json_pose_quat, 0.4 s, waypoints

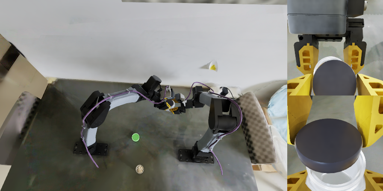R 282 -157 94, 0 94 -34, 100 0 0, 50. L 278 -137 143, -5 -82 -57, -100 2 5, 48. Camera -112 -8 930, 48 3 -88, 7 -100 0
{"right": {"position": [0.282, -0.157, 0.094], "rotation": [0.407, -0.579, -0.580, -0.405], "gripper": 0.050}, "left": {"position": [0.278, -0.137, 0.143], "rotation": [0.346, 0.630, -0.624, 0.307], "gripper": 0.048}}

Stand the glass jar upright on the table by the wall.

{"right": {"rotation": [0.406, -0.578, -0.580, -0.405], "gripper": 0.040}, "left": {"position": [0.284, -0.146, 0.149], "rotation": [0.338, 0.629, -0.620, 0.324], "gripper": 0.037}}
